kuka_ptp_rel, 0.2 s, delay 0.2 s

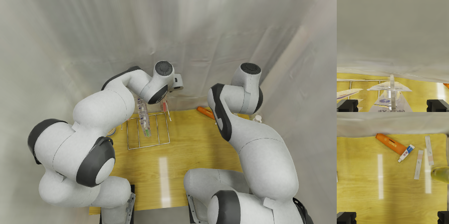R joints -7 -36 -11 -152 -8 116 31, 329 -348 347, -2 -1 -100, 3 -100 0, 78. L joints -5 -2 -26 -132 15 142 -3, 479 -41 305, 28 3 -96, 11 -99 0, 69. Camera -91 -42 1126, 48 -2 -88, -5 -100 -1

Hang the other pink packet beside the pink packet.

L: PTP_REL {A1 0.01, A2 0.04, A3 -0.01, A4 0.05, A5 0.10, A6 -0.10, A7 -0.08}
L: GRIP(60.2)
